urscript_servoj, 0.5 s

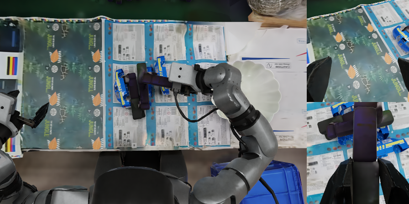R joints -49 -53 28 -12 16 50 70, 284 -94 143, 7 57 -82, 99 -15 -3, 29. L joints 2 51 53 -40 -8 82 -74, 228 279 198, 73 -33 -60, -37 -93 6, 80. Camera 143 3 872, 12 -5 -99, 0 -100 5
servoj([-0.8620, -0.9248, 0.4939, -0.2121, 0.2799, 0.8811, 1.2230]) # right
rq_move(161) # right
servoj([0.0351, 0.8926, 0.9169, -0.6936, -0.1433, 1.4377, -1.2934]) # left
rq_move(0) # left

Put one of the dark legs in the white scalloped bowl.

servoj([-0.3761, -1.0095, 0.0387, 0.2584, 0.2720, 0.3726, 1.1841]) # right
rq_move(255) # right
